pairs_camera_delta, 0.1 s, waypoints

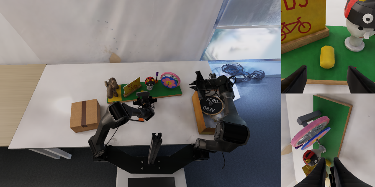R 318 -48 900, -37 0 93, 24 97 10, 11. L 22 23 1055, -10 -44 89, 99 -13 5, 55. Camera 966, -1 -55 -84

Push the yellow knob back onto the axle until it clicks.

R: position x=+18 y=+26 z=-27 rotation rx=+8.9 ry=+6.9 rz=-17.7 grip=-2 | L: position x=-1 y=-2 z=+10 rotation rx=+0.0 ry=-0.6 rz=+0.3 grip=-1
